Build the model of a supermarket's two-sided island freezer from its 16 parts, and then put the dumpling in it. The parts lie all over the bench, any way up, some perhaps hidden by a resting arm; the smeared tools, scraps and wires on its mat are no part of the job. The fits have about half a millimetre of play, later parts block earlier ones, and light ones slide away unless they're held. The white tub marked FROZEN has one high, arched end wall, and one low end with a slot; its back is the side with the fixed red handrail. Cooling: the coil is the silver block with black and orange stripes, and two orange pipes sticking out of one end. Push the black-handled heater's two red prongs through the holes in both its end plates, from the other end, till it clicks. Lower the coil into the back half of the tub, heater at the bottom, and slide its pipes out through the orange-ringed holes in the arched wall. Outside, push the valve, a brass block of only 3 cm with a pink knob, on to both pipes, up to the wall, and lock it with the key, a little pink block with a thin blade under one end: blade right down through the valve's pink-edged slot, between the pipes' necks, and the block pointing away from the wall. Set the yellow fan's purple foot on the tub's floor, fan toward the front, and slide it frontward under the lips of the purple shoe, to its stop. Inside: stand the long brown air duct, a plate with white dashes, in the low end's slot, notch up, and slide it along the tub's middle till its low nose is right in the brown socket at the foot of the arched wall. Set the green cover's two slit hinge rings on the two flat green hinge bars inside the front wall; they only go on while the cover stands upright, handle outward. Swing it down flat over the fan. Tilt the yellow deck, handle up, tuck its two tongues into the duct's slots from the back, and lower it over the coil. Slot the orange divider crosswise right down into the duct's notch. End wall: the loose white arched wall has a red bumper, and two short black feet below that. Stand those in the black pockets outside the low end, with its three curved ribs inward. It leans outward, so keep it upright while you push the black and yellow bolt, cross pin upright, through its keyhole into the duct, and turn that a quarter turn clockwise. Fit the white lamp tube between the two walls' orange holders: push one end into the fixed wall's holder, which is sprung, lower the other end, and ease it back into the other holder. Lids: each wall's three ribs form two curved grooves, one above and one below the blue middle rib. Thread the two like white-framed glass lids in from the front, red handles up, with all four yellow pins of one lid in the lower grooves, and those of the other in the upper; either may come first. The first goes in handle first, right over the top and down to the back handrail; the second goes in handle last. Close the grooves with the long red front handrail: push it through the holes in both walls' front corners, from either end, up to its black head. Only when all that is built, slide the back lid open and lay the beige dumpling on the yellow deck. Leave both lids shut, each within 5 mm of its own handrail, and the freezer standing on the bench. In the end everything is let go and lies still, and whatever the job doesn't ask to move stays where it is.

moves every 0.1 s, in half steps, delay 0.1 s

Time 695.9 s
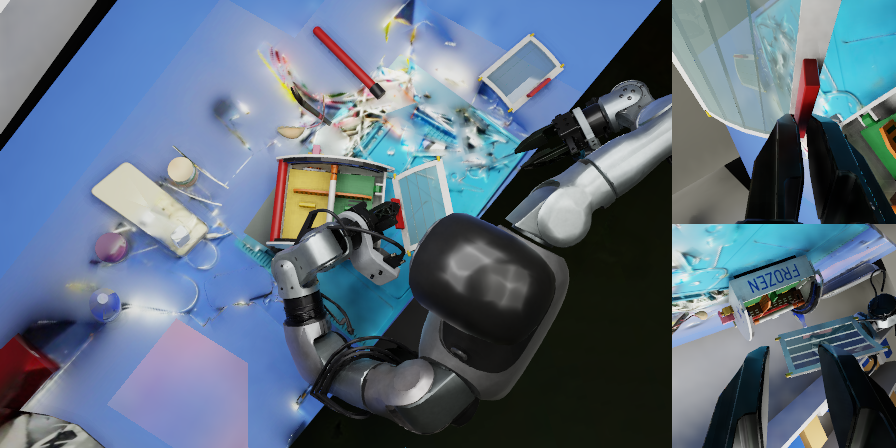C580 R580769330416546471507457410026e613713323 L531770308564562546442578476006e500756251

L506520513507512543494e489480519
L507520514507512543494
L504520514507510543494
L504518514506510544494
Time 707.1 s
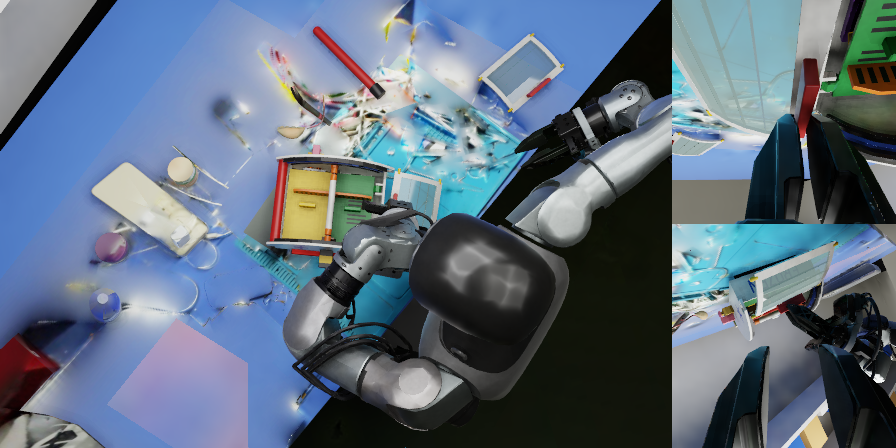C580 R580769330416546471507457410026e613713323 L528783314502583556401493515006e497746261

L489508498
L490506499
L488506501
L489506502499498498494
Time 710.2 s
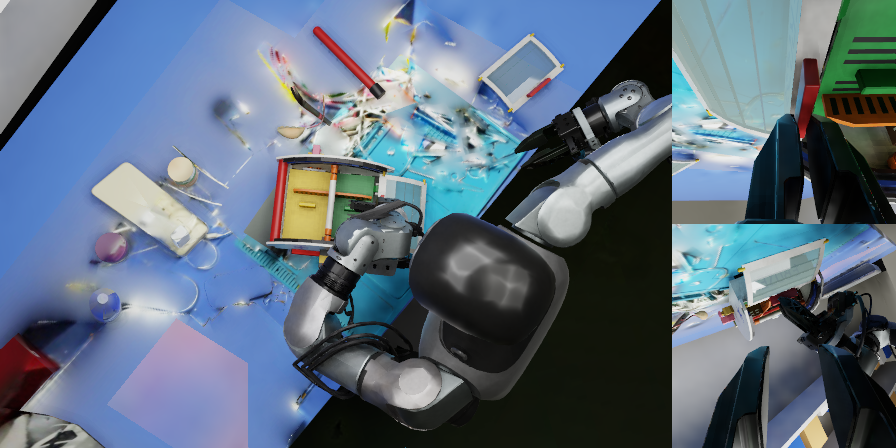C580 R580769330416546471507457410026e613713323 L524787314497587549401493507006e498746262

L491492501
L491490501
L491488501
L489490502
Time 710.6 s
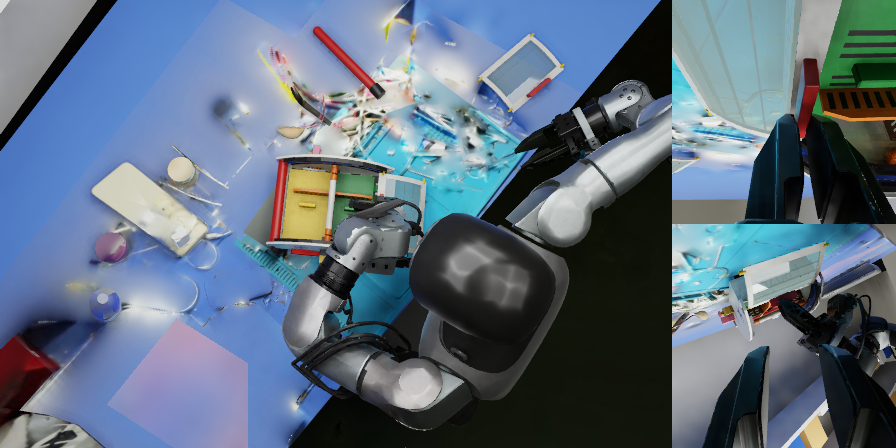C580 R580769330416546471507457410026e613713323 L523786314498587549401493508006e497745262

L487490502
L487490502
L484488501
L489490502
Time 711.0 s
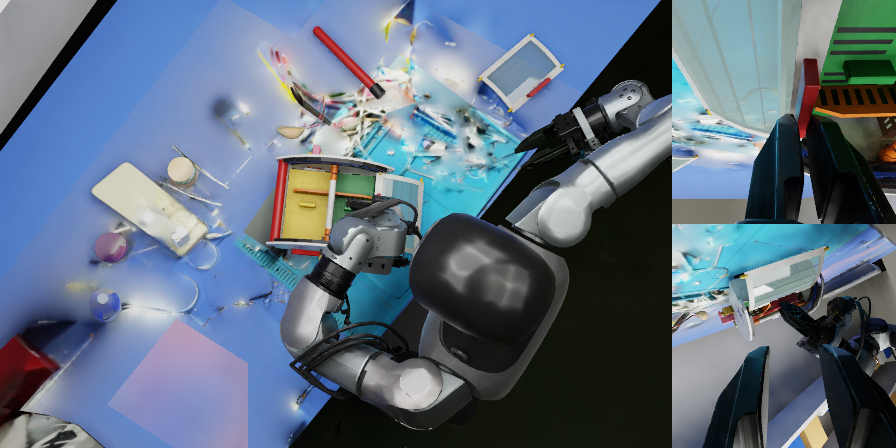C580 R580769330416546471507457410026e613713323 L522785314498587548401493508006e496744262

L494494502
L498496501
L498496501
L498496501
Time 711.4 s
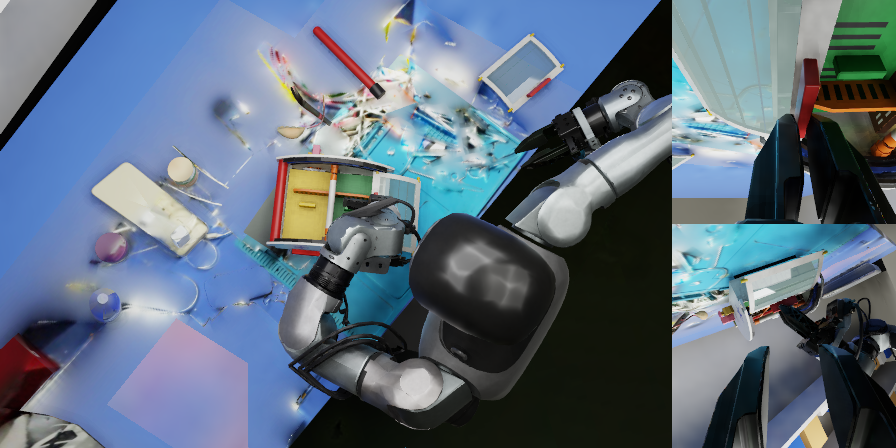C580 R580769330416546471507457410026e613713323 L521784314498587549401493508006e496744262

L498496501
hold
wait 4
L493496500
L486492500
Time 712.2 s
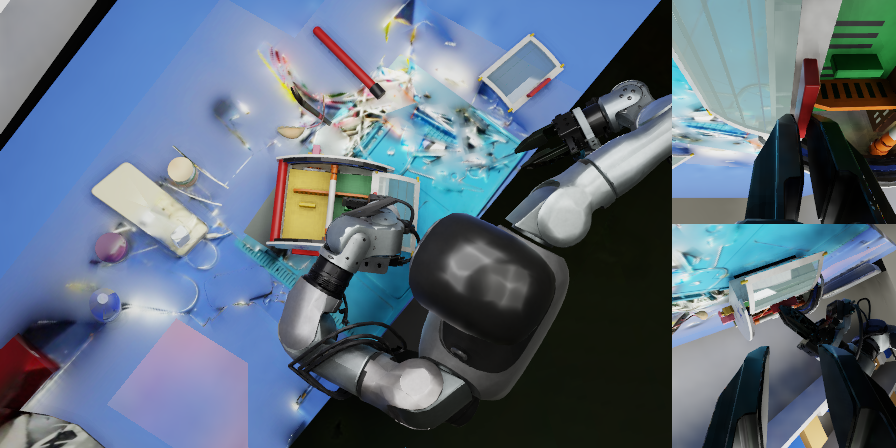C580 R580769330416546471507457410026e613713323 L520784315498587549401493508006e496743261

L481490501
L481490501
L481492501
L478492500
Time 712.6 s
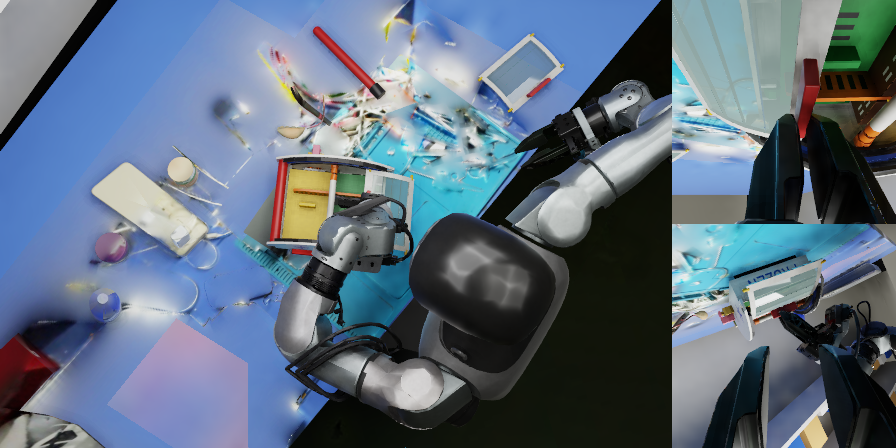C580 R580769330416546471507457410026e613713323 L517782315498587549401493508006e494742261

L486494500
L484496501
L484496501
L482494502
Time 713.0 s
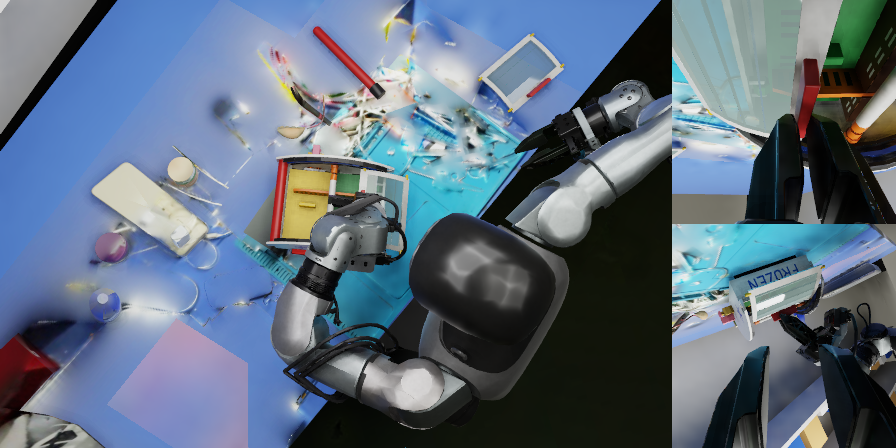C580 R580769330416546471507457410026e613713323 L515781315499587549401494508006e494740260

L482496502
L482496502
L479496502
L484498501
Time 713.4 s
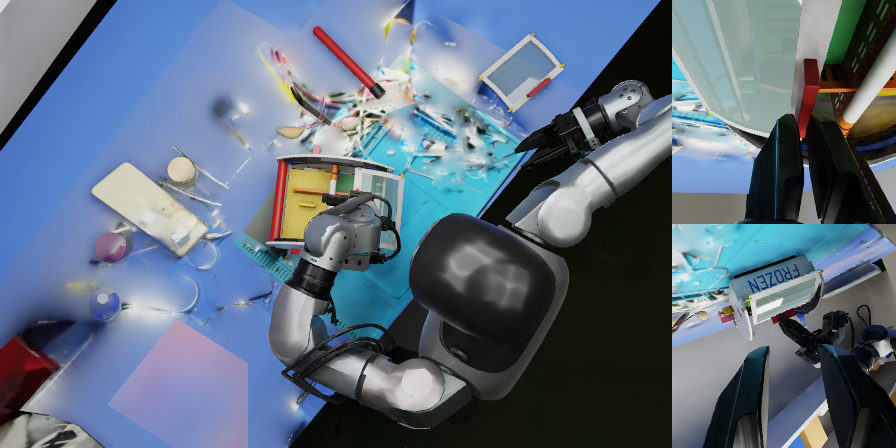C580 R580769330416546471507457410026e613713323 L513780315499587549401495508006e493739260

L488498501
L493500500
L493500500
L491500501
L493500500
L493500500
L493500500
L493500500
L494500502
L493500500
L493500500
L494500502
L494500502
L493500500
L493500500
L494500502
L494500502
L494500502
L494500502502498503494
L494500502
L496500501
